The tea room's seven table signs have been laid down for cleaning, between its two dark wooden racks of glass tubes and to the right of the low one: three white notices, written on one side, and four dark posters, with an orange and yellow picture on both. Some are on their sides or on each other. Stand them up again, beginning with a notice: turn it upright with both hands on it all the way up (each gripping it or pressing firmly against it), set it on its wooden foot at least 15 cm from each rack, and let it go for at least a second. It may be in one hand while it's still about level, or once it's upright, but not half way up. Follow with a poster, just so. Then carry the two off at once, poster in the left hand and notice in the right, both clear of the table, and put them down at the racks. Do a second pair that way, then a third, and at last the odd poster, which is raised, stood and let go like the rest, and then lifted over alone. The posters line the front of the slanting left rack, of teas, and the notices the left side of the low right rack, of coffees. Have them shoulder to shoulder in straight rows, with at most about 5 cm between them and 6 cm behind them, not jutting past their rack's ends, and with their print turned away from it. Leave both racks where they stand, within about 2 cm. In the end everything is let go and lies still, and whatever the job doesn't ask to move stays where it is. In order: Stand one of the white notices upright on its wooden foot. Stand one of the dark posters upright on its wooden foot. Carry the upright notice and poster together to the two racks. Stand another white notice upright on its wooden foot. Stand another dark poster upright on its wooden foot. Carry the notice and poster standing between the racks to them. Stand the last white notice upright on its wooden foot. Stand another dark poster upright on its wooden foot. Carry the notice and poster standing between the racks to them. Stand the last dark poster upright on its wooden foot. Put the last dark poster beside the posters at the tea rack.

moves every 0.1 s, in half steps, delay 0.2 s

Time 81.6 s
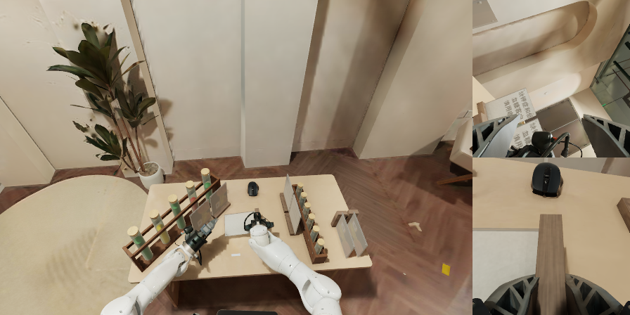C545 R531797423504565576599487505023e579744313 L481762402570475567506409459053e409738296

R501418441537490517490 L498532480500500500485
R490432448542488519490 L496564463500500500485
R486458453537488517490 L496592450497502501492
R488474460530490512490 L495590452
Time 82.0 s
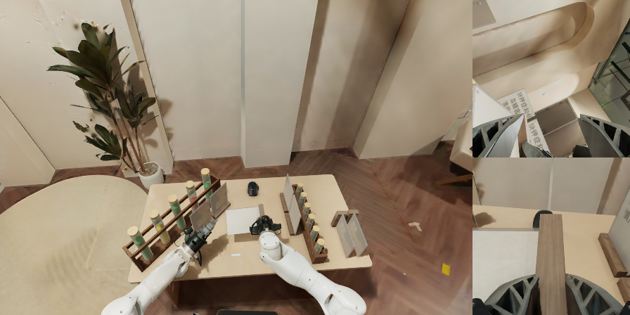C545 R534777414494544590599495509023e595744304 L480765400569473567506410458044e409740295

R491490476515494507490 L495558471
R497502490 L498526487
L501504498
L501504498
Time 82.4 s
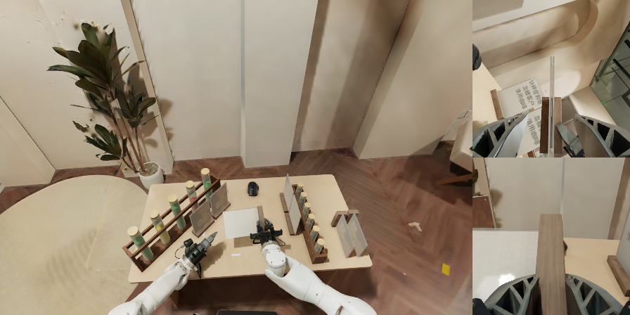C545 R532772408487527595599500514023e601745297 L479778393570474566505409458039e412744293

L501504498
L501504498
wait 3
L530494512
L559488526
L575480534
L571482533
L543488523500500500461
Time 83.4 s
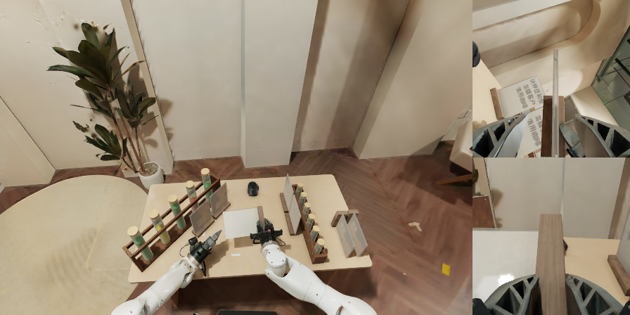C545 R532772408486527595599500514023e601745296 L487777396570475567506409459039e415745295

L517492512500500500461
L500496506499498502476
L499498504499498502495
L499500504500498500495
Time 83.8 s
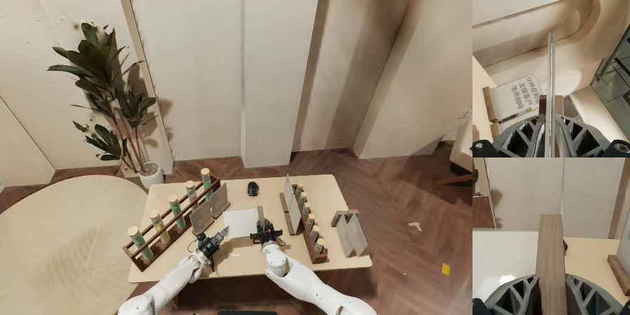C545 R532772408487527595599500514023e601745296 L494775400570474566505409459006e419747299

L499500504500500500495
L497500503
L497500503
hold
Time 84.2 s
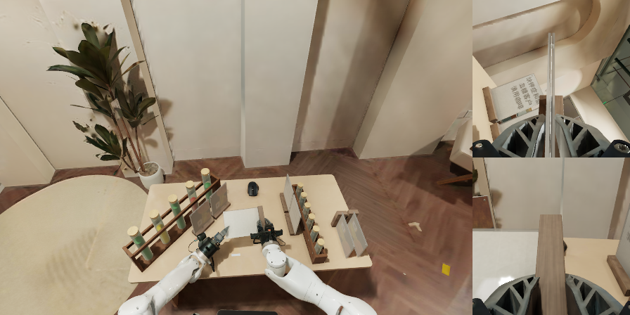C545 R532772408487527595599500514023e601746296 L495775400570474566506409459006e418746299

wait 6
R502510501498500512490 L501490503497498514495
R506518500497498527490 L506480502497498527495
R508522501496498537490 L513468500496498537495
R508526501494498542490 L517464499494498542495
R504524501493496544490 L519460500495498545495
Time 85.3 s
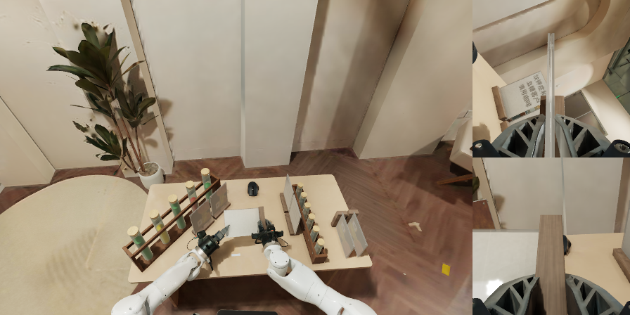C545 R533775408483527595598513514023e602746294 L495773400572485567518410461007e413742298

R501522503493496544490 L523460500495498545494
R497522501495496545490 L525460500495498545494
R494520500495496545490 L525460500495498545494
R489520501493496544490 L527464501493498544494
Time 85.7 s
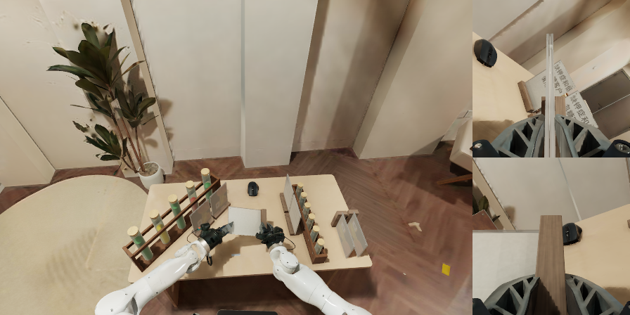C545 R535781409473525593588545513023e602749290 L499767401571513569547419466007e406731299

R487516500493496544490 L529464501493500544494
R487514500495498545490 L533466503495500545494e524484540
R485510499495498545490 L537466504495500545494e536488550
R483508501495496547490 L539470505494498542494
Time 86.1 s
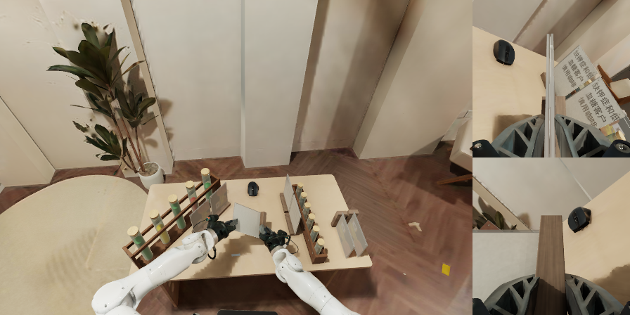C545 R533786408464521591569571511023e600753287 L504761401561540568572437472007e407724305

R481504500495496547490 L539470505494498542494
R477502499493498544490 L539476505493500544494
R477500499493498544490 L540478507493500546495
R477496499495498545490 L542482508491500544495
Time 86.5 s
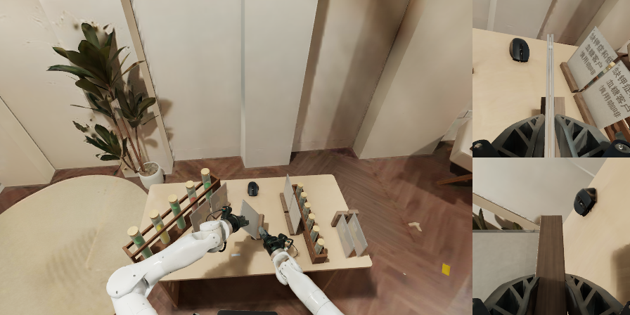C545 R530789408457513589542591507023e594757284 L511755402544561566589461476007e417720316

R480494497495498545490 L542486508491500544495
R482492498495498540490 L533492507493498540495
R485488499495498534490 L529494508495500534495
R492488499498498518530 L517500506496500518495
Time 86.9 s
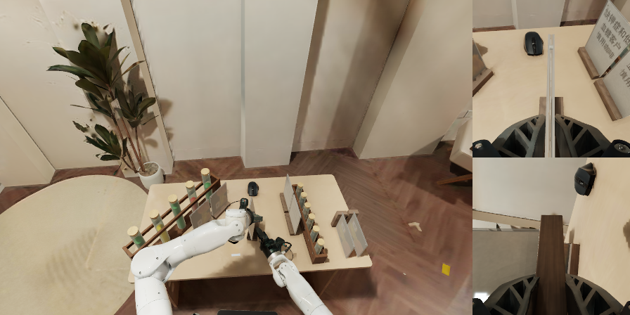C545 R525791407453505588512599501023e588761283 L518752403522575562597489479006e434713329

R500490500502500507530e491506495 L505502504
R510494484502500501524e505504480 L499504502
R524504468498500499506 L504500499
R545504448496500492500 L505500498e497480501
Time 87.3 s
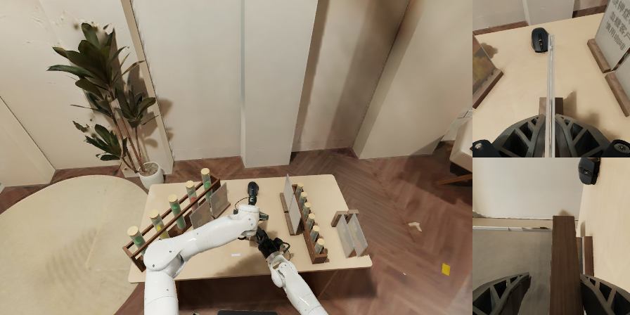C545 R523788406452499588500600501049e587762281 L520751404512579560598500480006e443709332

R560500436496498486500 L505500498e497476501
R572484457496496469500 L494512525504490501495
R578474482493494453500 L491532550502478501495
R579458497494492449500 L491562552498476499495
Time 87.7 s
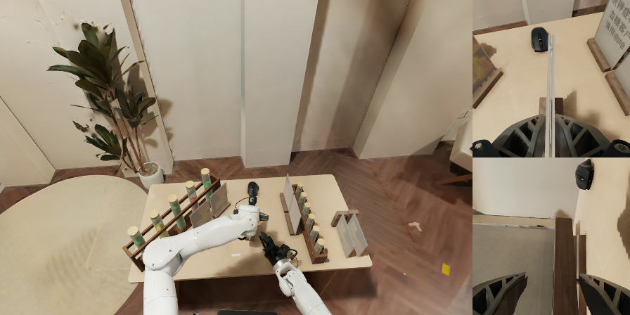C545 R531788396451505587508600499052e596759273 L520752405512579561598500481006e443707332

R577458499494492449500 L490576549498476499495
R576458500495492447500 L492574529498486499495
R578458501493492447500 L499562510
R569462502495494454500 L501544503
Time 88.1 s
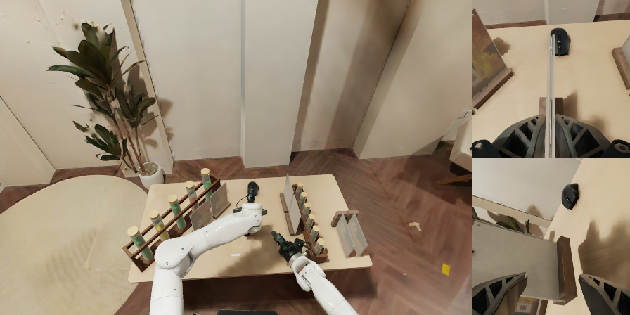C545 R546781394452527584542590495052e612747272 L518763415502578562600500496006e450711333

R562466504496494461500e527456501 L503530499
R535484501497496478500e513480498 L504518499
R518490504500502494500 L504516501
R506502500 L504508501
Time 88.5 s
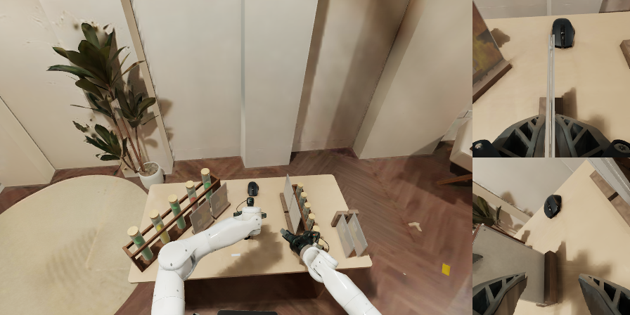C545 R558775394458544580567574495052e620736272 L517771415501579562600501497006e452714333

R508504501 L504504499
R509504499 L504502499
R509504499 L504502499
R508504501 L504502499
R504502501 L504502499
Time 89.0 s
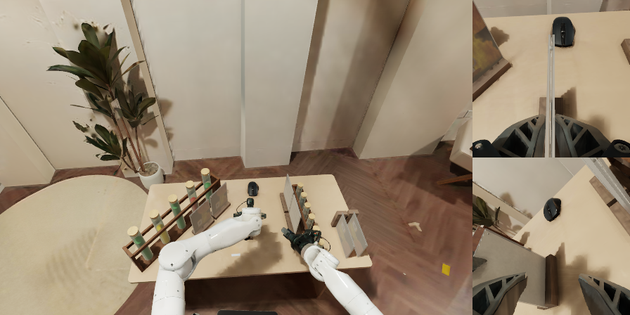C545 R559774394459544580568573494052e620735272 L517772416501579562600500498006e452715333

hold
hold
hold
hold
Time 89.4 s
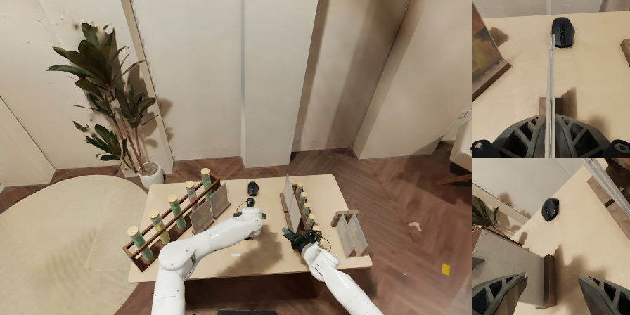C545 R559774394460544580568573494052e620735272 L518772416501578562600500497006e452715333

L501500498500498500539
L501500498500498500539
L498462495499500502529
L496424488499500502509
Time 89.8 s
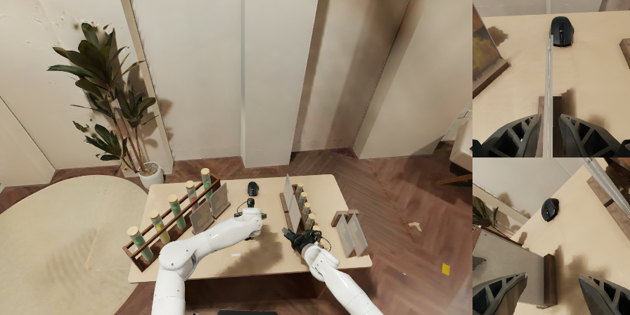C545 R560774394460545580568573494052e620735272 L518772415502579562600500498025e452714333

R534492505500498494500 L493388483510504501500
R566484510498498489500 L488382475518510504500
R602472518498500482500 L477416467528520510500
R610470518499498478500 L472448465537528515500
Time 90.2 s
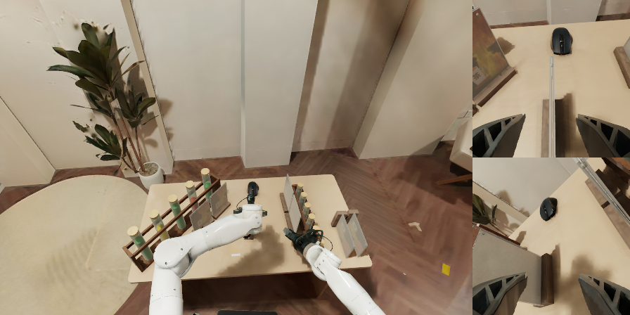C545 R564774395460546579570571494052e621733272 L517758412501577564600502496044e448709333

R619468522499498478500 L468474457537532517500
R620468520499498478500 L470476458537532517500
R624466521499498478500 L469476460538530517500
R622468520497498478500 L471480461537530517500
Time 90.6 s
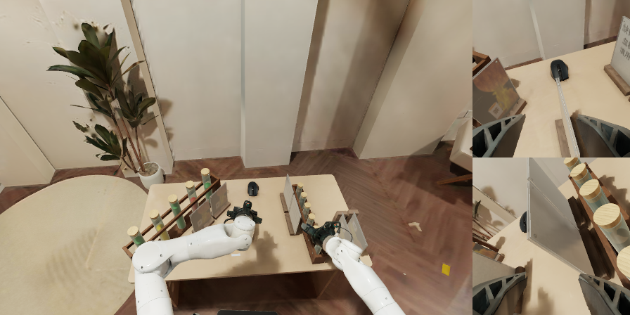C545 R585769398465554577580560494052e625724272 L511747405509558581596516478044e432706329

R624472519498498476478 L473480461537530517500
R624476515498498474478 L471480462537528517500
R625492505496498469487 L471482461535528516500
R623500498495496465500 L471482462535528516500
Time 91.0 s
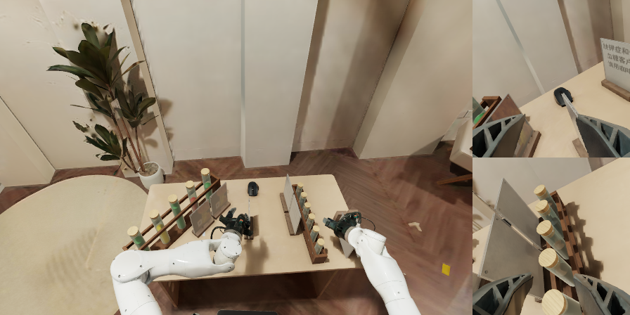C545 R610763401473560575589545496038e626719274 L506741398522535591587535465044e417706320

R604526480495494460500 L470482464537528517500
R586548466493494458500 L469484466537528517500
R547566455492494461500 L467484466535528516500
R521570452492496468500 L465482467535526516500
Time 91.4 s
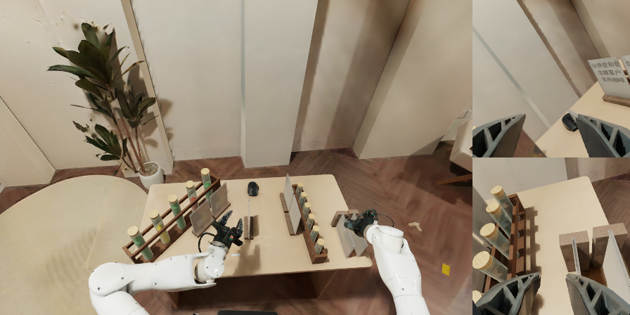C545 R634765400489568573598518498030e627716275 L501736391540513591573556460044e405704309

R500546470493496483500 L465480467537526517500
R494520487498496495500 L467480468537528517500
R496504499 L462480470537526515500
R497506497 L460478469537526515500
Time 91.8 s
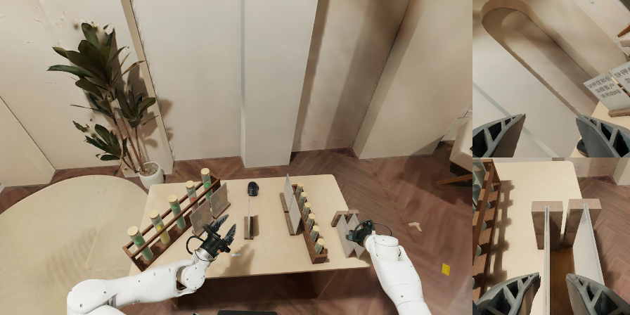C545 R639774393500571570600500500030e628713271 L497732383559495581556574464044e396702296

R497506497 L460478467537526517500
R497506497 L460474469537526517500
R496504499 L463476473533522514500
L466478476530518512500
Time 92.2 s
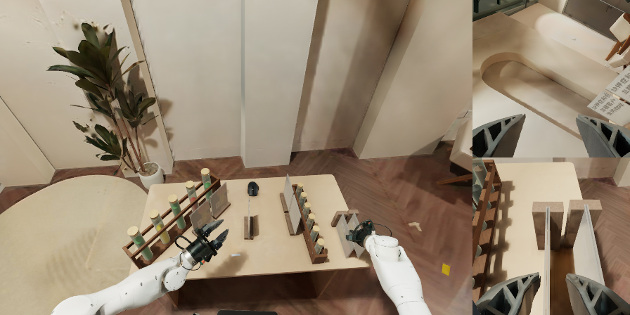C545 R639774393500571570600500501030e628713271 L490727375576483563540588476044e392702285

L479484488517510506500
L489488502
L497492501
L500494500
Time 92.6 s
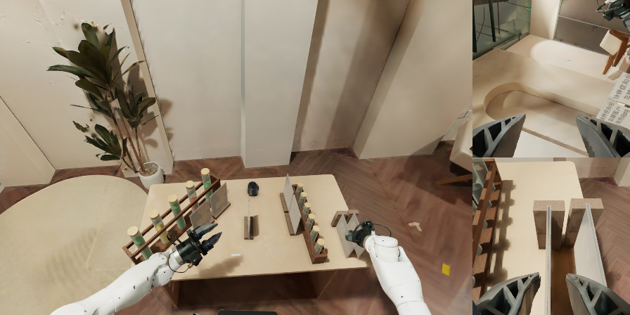C545 R638775393499571570600500501030e628713271 L485725371583480551531594486044e391702281

L500494500
L500496500
hold
hold
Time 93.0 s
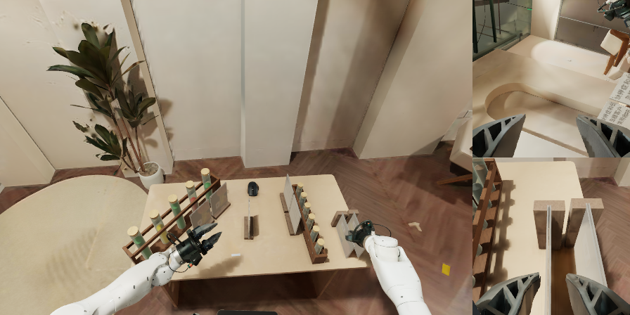C545 R638775393499571570600500501030e628714271 L485724371583479551531594487044e391702281

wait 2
R500520519
R499542540
R497552552
R501550553
R502540545
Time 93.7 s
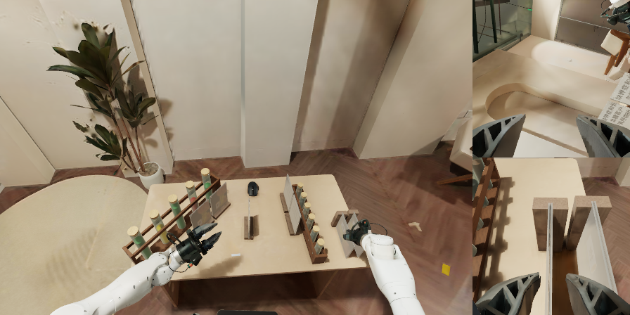C545 R638780398499571570600499502030e626719276 L485724371583479551532594487044e391702281

R502532537
R505516523500502500470
R502508511500502500470
R502500505500500500484
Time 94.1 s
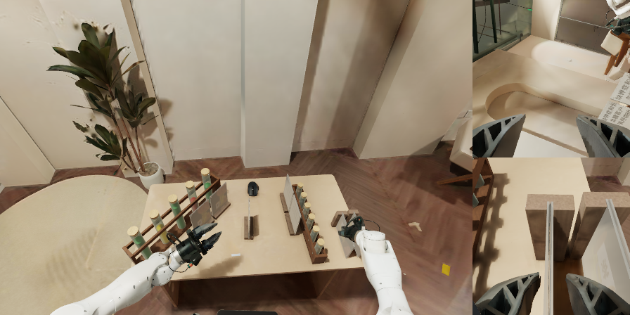C545 R638789406499572570600500501024e621726285 L485724371583479551532594487044e391702281

R501500503500500500495
R500500500500500500495
R500500500500502500495
hold
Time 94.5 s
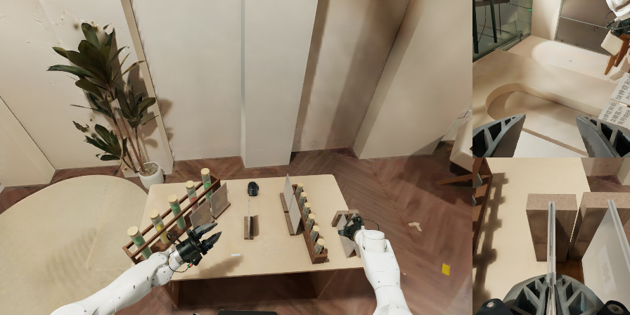C545 R638789407499572570600500501006e620726287 L485724371583479551532594487044e391702281

hold
R501480492
R500458481
R504420470
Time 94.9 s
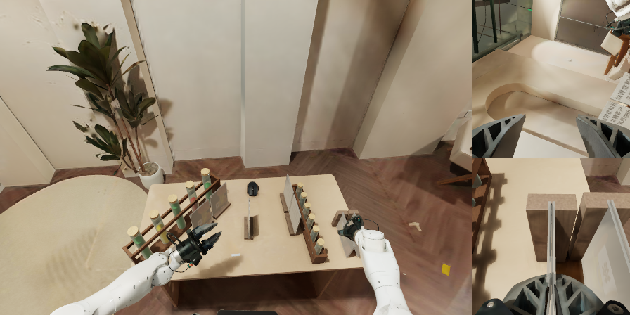C545 R638789406500572569600500501006e621726285 L485724371583479551532594487044e391702281

R504396463
R502378458
R499372453504498501495
R491368453504500508495
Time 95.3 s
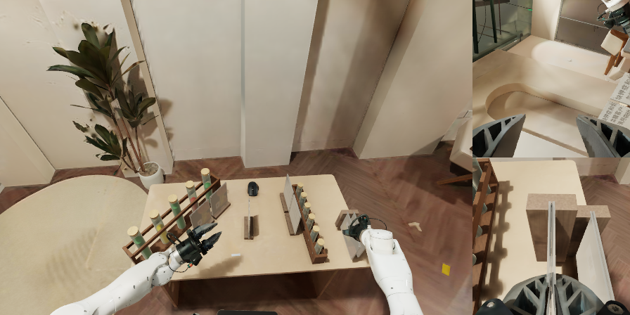C545 R638774399500573569600500500006e626718277 L485724371583479551532594487044e391702281

R484370452502504511495
R452384460503508522495
R429398467504512533495
R396438482504512537495
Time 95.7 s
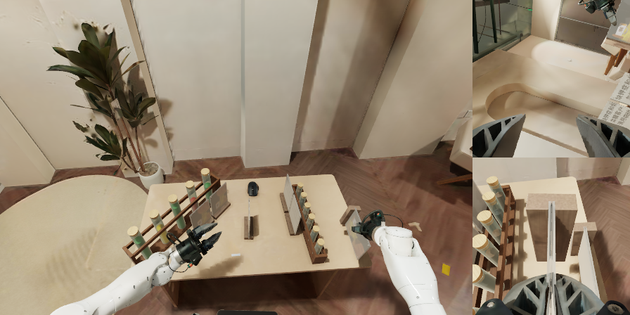C545 R634750389494572570599510498006e630703266 L485724371583479551532594487044e391702281

R380466497506512538495
R364488502504510537495
R367490505505510535495
R365484507507510534495
